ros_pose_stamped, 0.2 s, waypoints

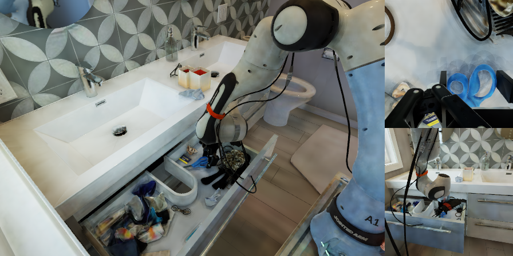R 518 13 -237, 10 16 -98, -89 46 -1, 60. Camera 61 494 517, 58 -50 -64, -65 -76 0
pose: {position: {x: 0.5179, y: 0.0134, z: -0.2368}, orientation: {x: -0.518, y: 0.851, z: 0.043, w: 0.082}}
gripper: {position: 0.0603}

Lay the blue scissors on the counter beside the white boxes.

pose: {position: {x: 0.5016, y: 0.0069, z: -0.1924}, orientation: {x: -0.517, y: 0.852, z: 0.047, w: 0.075}}
gripper: {position: 0.0199}
